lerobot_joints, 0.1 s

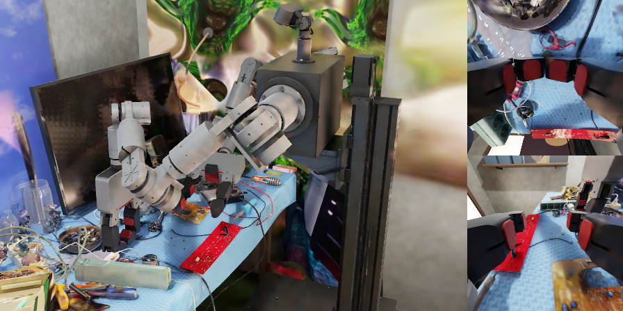R joints -20 78 128 70 -127 -47 16, 298 135 94, -7 96 -27, 100 7 0, 106. L joints -136 -77 143 -91 -44 108 -57, 468 314 -8, 3 -1 -100, -3 -100 1, 0. Camera -420 1593 866, 35 -87 -34, -93 -37 0
{"right_j1.pos": -20.2, "right_j2.pos": 78.2, "right_j3.pos": 127.7, "right_j4.pos": 70.0, "right_j5.pos": -127.2, "right_j6.pos": -46.5, "right_j7.pos": 16.3, "right_grip.pos": 100, "left_j1.pos": -136.5, "left_j2.pos": -76.9, "left_j3.pos": 142.9, "left_j4.pos": -91.4, "left_j5.pos": -44.5, "left_j6.pos": 108.3, "left_j7.pos": -57.3, "left_grip.pos": 0}

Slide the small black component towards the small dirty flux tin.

{"right_j1.pos": -20.2, "right_j2.pos": 78.2, "right_j3.pos": 127.7, "right_j4.pos": 70.0, "right_j5.pos": -127.2, "right_j6.pos": -46.5, "right_j7.pos": 16.3, "right_grip.pos": 100, "left_j1.pos": -137.3, "left_j2.pos": -77.8, "left_j3.pos": 142.7, "left_j4.pos": -89.3, "left_j5.pos": -45.1, "left_j6.pos": 108.9, "left_j7.pos": -58.5, "left_grip.pos": 0}
